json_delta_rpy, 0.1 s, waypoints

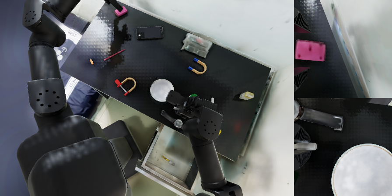R 428 36 18, -13 16 -98, 79 61 -1, 13. L 431 725 63, 42 7 -91, 17 -99 1, 66. Camera 228 19 808, 11 19 -98, 87 -49 0

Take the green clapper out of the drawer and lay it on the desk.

{"right": {"position": {"x": 0.4, "y": 0.0, "z": 0.1}, "rotation": {"roll": 0.0, "pitch": -0.1, "yaw": 0.0}, "grip": 0.27}, "left": {"position": {"x": -0.8, "y": -0.5, "z": -1.1}, "rotation": {"roll": 0.2, "pitch": -0.1, "yaw": -0.2}, "grip": 0.71}}
